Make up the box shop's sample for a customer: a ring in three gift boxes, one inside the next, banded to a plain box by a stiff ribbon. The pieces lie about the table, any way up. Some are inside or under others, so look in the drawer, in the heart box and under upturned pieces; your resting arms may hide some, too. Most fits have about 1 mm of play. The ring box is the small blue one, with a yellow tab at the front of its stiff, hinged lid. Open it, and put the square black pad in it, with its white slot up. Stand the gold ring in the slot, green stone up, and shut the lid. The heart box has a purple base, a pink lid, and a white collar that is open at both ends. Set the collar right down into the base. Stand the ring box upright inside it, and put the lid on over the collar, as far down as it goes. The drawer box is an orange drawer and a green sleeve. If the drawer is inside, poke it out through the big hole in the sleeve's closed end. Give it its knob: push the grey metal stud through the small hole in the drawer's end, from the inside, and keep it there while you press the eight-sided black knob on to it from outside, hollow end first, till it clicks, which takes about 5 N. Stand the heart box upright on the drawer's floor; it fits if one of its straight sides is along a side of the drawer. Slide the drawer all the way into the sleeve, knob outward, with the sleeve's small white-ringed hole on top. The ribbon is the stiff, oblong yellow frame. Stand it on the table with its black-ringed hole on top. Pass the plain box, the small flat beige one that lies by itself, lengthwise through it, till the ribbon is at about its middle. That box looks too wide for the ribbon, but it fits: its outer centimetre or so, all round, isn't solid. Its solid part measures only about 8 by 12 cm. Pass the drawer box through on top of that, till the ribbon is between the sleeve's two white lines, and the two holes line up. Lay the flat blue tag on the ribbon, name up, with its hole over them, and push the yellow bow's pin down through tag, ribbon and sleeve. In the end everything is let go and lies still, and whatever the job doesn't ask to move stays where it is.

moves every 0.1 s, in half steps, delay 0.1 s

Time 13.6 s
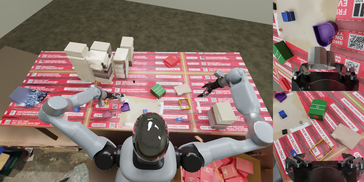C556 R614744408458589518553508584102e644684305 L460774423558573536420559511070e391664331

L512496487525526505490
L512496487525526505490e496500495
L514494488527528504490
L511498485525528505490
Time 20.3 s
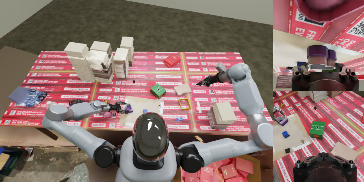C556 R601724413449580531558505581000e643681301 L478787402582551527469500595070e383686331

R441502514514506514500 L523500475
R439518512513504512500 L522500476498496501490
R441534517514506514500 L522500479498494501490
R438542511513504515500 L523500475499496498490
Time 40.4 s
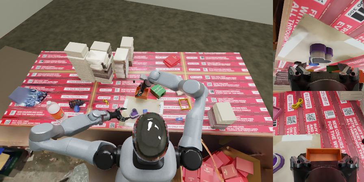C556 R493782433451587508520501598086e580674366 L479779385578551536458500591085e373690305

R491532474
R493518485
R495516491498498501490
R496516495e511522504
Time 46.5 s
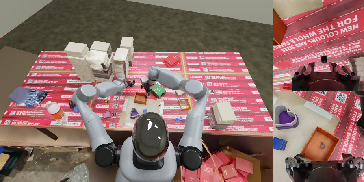C556 R509781429474596499467492594101e583676366 L485784469534570563411501546040e418681363

L500508513498496501500
L498508513
L500508513
L499508511500498500500
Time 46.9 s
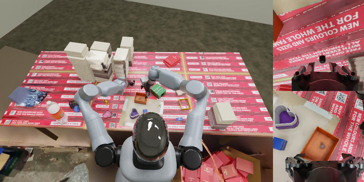C556 R509781429473596499467492594101e584677366 L485785472532571563410500544040e420682364

L500504506
hold
hold
hold
R500500500500500500460 L504512507500496500500
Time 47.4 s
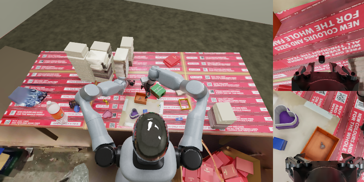C556 R509781429473596499467492594101e584677366 L485786473531571564410500544040e421683365

R498500501500498497460 L507522515
R497502500502496496460 L513530521499496498500
R493504501503494495460 L512530529
R493504498505492493466 L508520522
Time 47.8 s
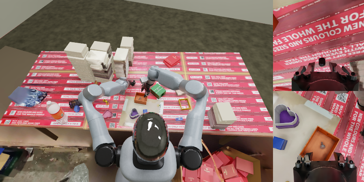C556 R508781429475597499465492594054e583677366 L487791477530571564409501541040e424687367

R492502499505492493478 L503510513
R493502498502492493491e491510505 L498502507
R493504498502492493500e494514505
R489502499503494495500
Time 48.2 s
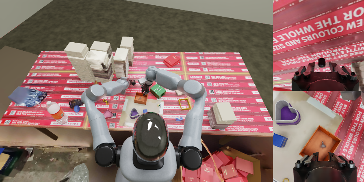C556 R508782429480598500460492591026e580677367 L488792479530571564409501541040e427689369

R490502498503492495500
R490502498503492495500
R493504498503492495500
R494504500505492493500
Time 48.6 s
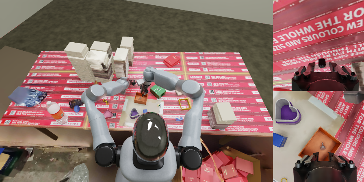C556 R506783428484599501456492589026e578678367 L488793479530571564409501541040e427689369

R493504498503492492500e491512505
R490522501502496496500e494530508
R483538499500498500500
R493536501
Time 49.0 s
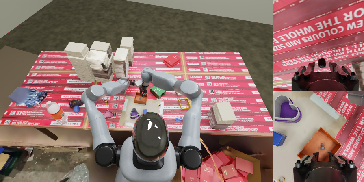C556 R505785429487599502452492587026e577680368 L488793479530571564409501541040e427689369

R493528501
R497526503
R496526501e502530506
R496520501e504532505
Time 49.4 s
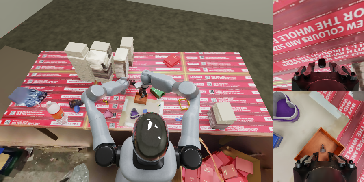C556 R505791429488599503451492587026e575684370 L488793479530571564409501541040e427689369

R494516500
R498512501
R497512503
R497514503
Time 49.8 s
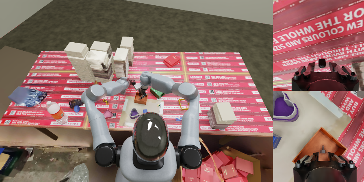C556 R504794429488599502451492587026e576689370 L488793479530571564409501541040e427689369

R496512501
R497508500e504518502
Re504516502
hold
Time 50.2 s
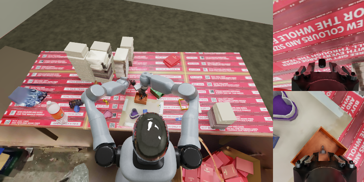C556 R504796429488599503451492587026e576691371 L488793479530571564409501541040e427689369

hold
hold
hold
R500498500500500500474 L500500500501500502460
R500498500500500500474 L500500500501500502460
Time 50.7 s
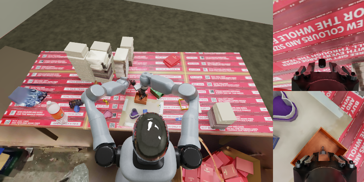C556 R504796429488599502451492587018e576691371 L488793479529571564409501541028e427689369

R498500501500500500483 L503500500500500500472
R498500501500500500483 L503500500500500500482
R500500500500500500483 L503500500500500500482
L503500500500500500481
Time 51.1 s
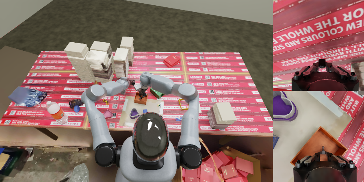C556 R504796429488599502452492587018e576691371 L487793479529571564409500541020e427689369

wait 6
R498494501 L500488500
R498490501 L500478500
R497480500500502503490 L500458497496498498490
R497472500501506504490 L498446494492494497490
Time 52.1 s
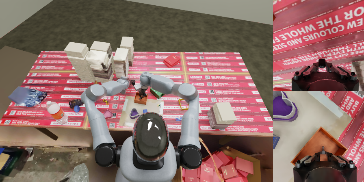C556 R504795429488599502452492587018e577691370 L488791478529572563409501541020e426688368

R497478500501518510490 L495458488487486490490
R496488498497526515490e543520492 L495482478480480488490
R496498495497528518490e552530490 L494498471476478487490
R492502494497530521490 L498492476476476487490
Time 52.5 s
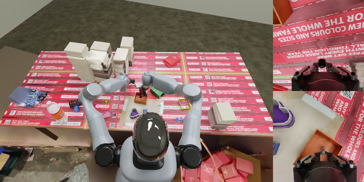C556 R503792429480598504465489593018e583692369 L487786475527578557405512529020e424684367

R491500489497532521490 L493492477476476487490
R494500492498532520490 L495492478476476487490
R492502491497532521490 L492494478476476487490
R491502489497532521490e541516483 L492494478476476487490
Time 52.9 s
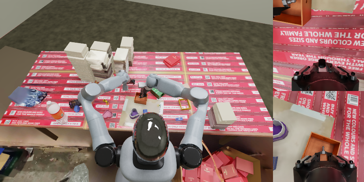C556 R502792428468594509490487599018e593698366 L486786469526585545404525509020e423684366

R492502491496530520490e535508483 L491498477474476485490e503492500
R496502493497528515490 L491500477474476485490e503494500
R493502495498522513490 L487496479477476488490
R486502493498514510490 L493494480477476488490
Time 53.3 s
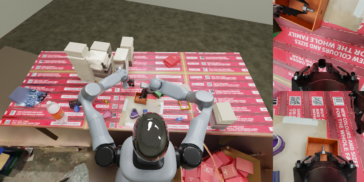C556 R500792427458589516515490598018e600701363 L484787463529590531408535483020e423684366

R487498498501506504490e493472504 L492498475476476487490
R494500500e488452508 L491500477474476485490
R504500505 L489500478473476486490
L489500478474476488490
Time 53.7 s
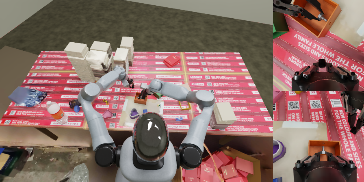C556 R498792427456588517518490598018e600699363 L483788458533592520415538463020e423685366

Re488470505 L492500478476476487490
Re484460506 L492500475476476487490
R502498506 L488502476476474487490
L489500478476474487490
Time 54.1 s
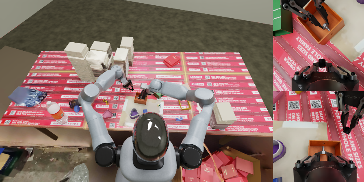C556 R498792426456588517518490598018e598694363 L482789452540591508427537443020e421688367

Re487472503 L489502478474476488490
Re483462504 L491500477473476486490
R504498505 L492500478474474485490
R503500503 L489502478474474488490
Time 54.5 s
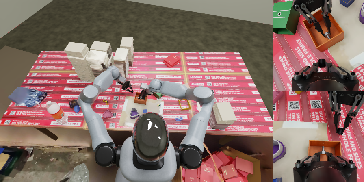C556 R498792427456588517518490598018e596689364 L480790446550587497444529422020e419693366

L489500475474476488490
Re481470503 L492500475476476487490
Re479462503 L489502475476474487490
R504498505 L493502477477478488490
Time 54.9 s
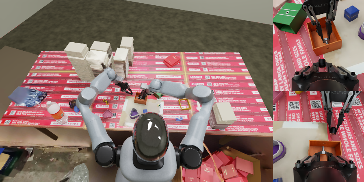C556 R498792426456588517518490598018e595687364 L479791440558581491459519411020e416697365

R504500502 L494500484484486493490
L494500490486488493490
Re486478502 L494498490486488493490
Re481474503 L492504488486486493490
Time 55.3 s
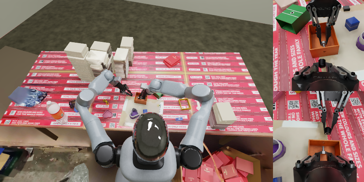C556 R498792426456588517518490598018e594684364 L478791436564576487470510405020e413700363

L495500491489488493490
L495500488489490496490
L497500487488490495490
L498500491493494495490
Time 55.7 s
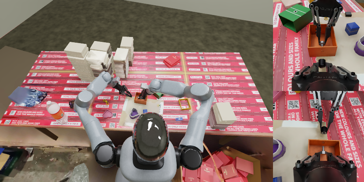C556 R498792427456588517518490598018e592681364 L477792434568572486478503403020e411701362

Re490488501 L495504497
Re490490501
hold
hold
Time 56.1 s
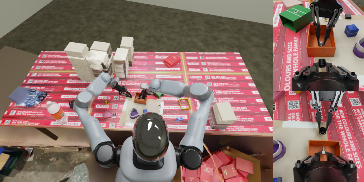C556 R498792427456588517518490598018e590680364 L477792433569571486479501402020e410702362

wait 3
R494500502
R488500505
R483500504
R483500504
R483498504
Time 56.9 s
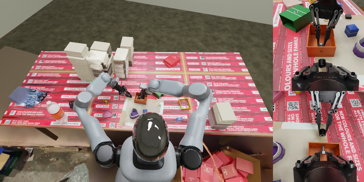C556 R496792427457588518518489598018e589680365 L477792433569571486480501402020e410702362

R487498503
R491498502e486492502
R491500502e486490502
R493498504
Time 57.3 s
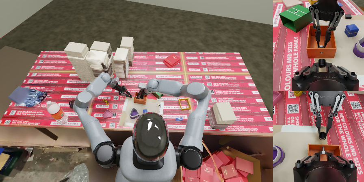C556 R494792428456588517518490598018e587680366 L477792433569571486480501402020e410702361

R493500504
R493500504
R496500501
hold
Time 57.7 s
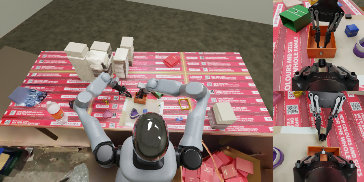C556 R492792428457588518518489598018e585679366 L477792433569571486480501402020e410702362

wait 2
L506498500
L511498501
L516498500
L519498497503500500490
